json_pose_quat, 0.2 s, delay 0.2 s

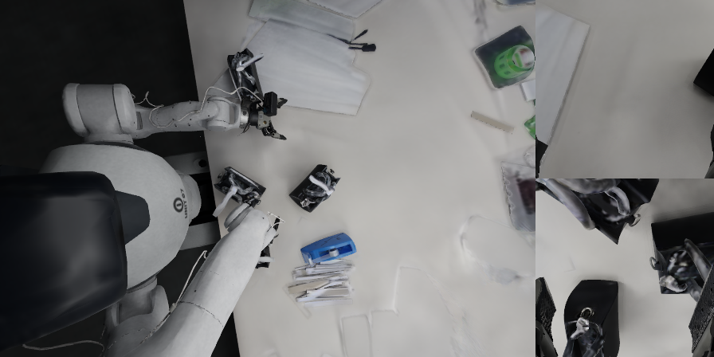R 255 -124 291, -15 -21 -97, -61 79 -8, 100. L 453 231 221, 95 -17 -26, -16 -99 3, 120. Camera 341 14 1036, 1 3 -100, 99 -16 1
{"right": {"position": [0.255, -0.124, 0.291], "rotation": [0.103, 0.313, -0.941, 0.076], "gripper": 0.100}, "left": {"position": [0.453, 0.231, 0.221], "rotation": [0.061, 0.792, -0.057, 0.605], "gripper": 0.120}}

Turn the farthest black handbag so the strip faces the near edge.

{"right": {"position": [0.254, -0.096, 0.292], "rotation": [0.082, 0.069, -0.993, 0.046]}}
